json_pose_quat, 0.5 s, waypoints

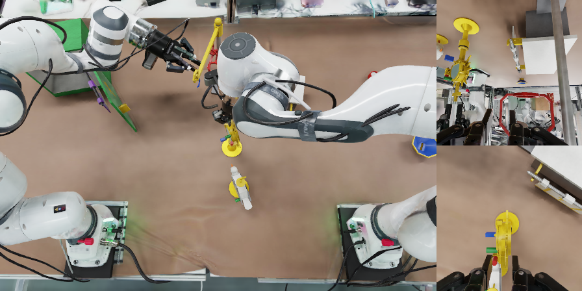R 306 -7 277, -1 0 -100, 36 -93 0, 26. L 509 118 289, -34 -86 -39, 93 -36 -2, 23. Camera -38 26 1051, 32 2 -95, 0 -100 -2
{"right": {"position": [0.306, -0.007, 0.277], "rotation": [0.001, 0.983, 0.182, -0.006], "gripper": 0.026}, "left": {"position": [0.509, 0.118, 0.289], "rotation": [0.306, 0.684, 0.476, -0.461], "gripper": 0.023}}

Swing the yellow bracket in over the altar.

{"right": {"position": [0.305, -0.007, 0.277]}, "left": {"position": [0.506, 0.122, 0.298], "rotation": [0.303, 0.687, 0.471, -0.463], "gripper": 0.022}}
